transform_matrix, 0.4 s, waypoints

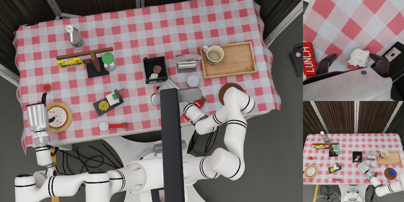R 351 -83 57, 0 0 -100, 78 63 0, 71, tips 3 57 131, 4 144 138, -8 89 82, -26 88 79, -46 93 78. L 353 436 215, 53 -25 -81, 85 9 52, 103, tips -4 36 131, -5 155 139, 9 85 83, 27 86 78, 45 93 75. Camera 37 37 1814, 17 -2 -99, -14 -99 0
right matrix: -0.632 0.775 0.004 0.351 0.775 0.632 -0.001 -0.083 -0.003 0.002 -1.000 0.057; gripper: 0.071; thumb: 0.003 0.057 0.131; index: 0.004 0.144 0.138; middle: -0.008 0.089 0.082; ring: -0.026 0.088 0.079; little: -0.046 0.093 0.078
left matrix: 0.060 0.847 0.528 0.353 0.965 0.086 -0.248 0.436 -0.256 0.524 -0.812 0.215; gripper: 0.103; thumb: -0.004 0.036 0.131; index: -0.005 0.155 0.139; middle: 0.009 0.085 0.083; ring: 0.027 0.086 0.078; little: 0.045 0.093 0.075

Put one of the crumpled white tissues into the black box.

right matrix: -0.519 0.822 0.234 0.381 0.750 0.569 -0.335 -0.095 -0.409 0.002 -0.912 0.059; gripper: 0.077; index: 0.004 0.143 0.138
